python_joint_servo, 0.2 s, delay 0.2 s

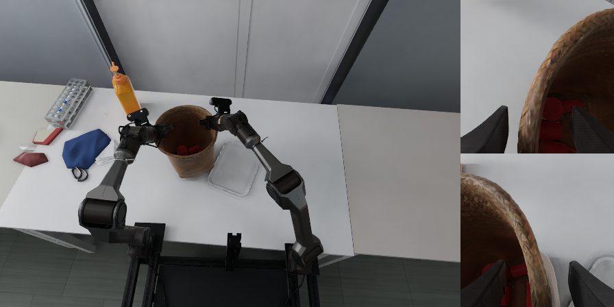R joints 43 122 -119 2 49 26, 456 75 223, 50 42 -76, 29 -91 -31, 52. L joints -2 81 -64 -1 42 -28, 379 291 225, 58 0 -81, 34 -91 24, 51. Camera -168 -26 1073, 50 2 -87, 9 -100 2
right.servo_j([0.748, 2.124, -2.071, 0.030, 0.864, 0.459])
right.gripper.move(0.052)
left.servo_j([-0.041, 1.411, -1.123, -0.026, 0.733, -0.496])
left.gripper.move(0.051)

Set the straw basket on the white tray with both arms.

right.servo_j([0.748, 2.125, -1.997, 0.040, 0.783, 0.459])
right.gripper.move(0.050)
left.servo_j([-0.036, 1.424, -1.063, -0.016, 0.651, -0.492])
left.gripper.move(0.050)
